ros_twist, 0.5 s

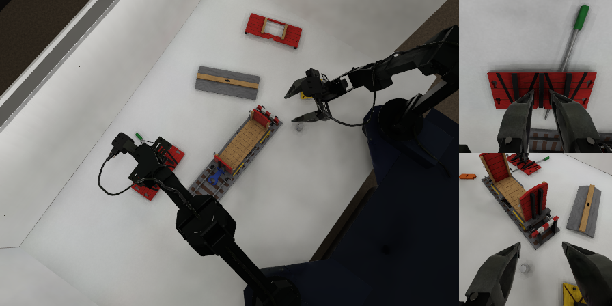R 263 -171 108, 49 58 -65, 76 -65 -1, 69. L 491 207 27, 1 0 -100, 3 -100 0, 23. Camera 177 251 1280, 13 -17 -98, -80 -60 0

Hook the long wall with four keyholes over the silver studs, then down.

right_twist: {linear: {x: 0.000, y: 0.000, z: 0.000}, angular: {x: 0.00, y: 0.00, z: 0.00}}
right_gripper: {position: 0.069}
left_twist: {linear: {x: 0.000, y: 0.000, z: 0.000}, angular: {x: 0.00, y: 0.00, z: 0.00}}
left_gripper: {position: 0.022}
